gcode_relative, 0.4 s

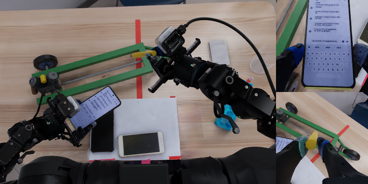R 310 -15 313, 61 63 -48, 72 -70 0, 13. L 219 178 123, 44 -63 -64, -82 -57 -1, 75. Camera 12 15 890, 33 1 -94, -4 -100 -2

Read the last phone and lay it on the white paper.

T1 G91 G1 X-2.0 Y-54.7 Z-10.4 A-1.6 B2.2 C-6.4 S0.0
T2 G91 G1 X5.4 Y-52.0 Z-23.1 A0.2 B0.5 C-9.0 S33.5
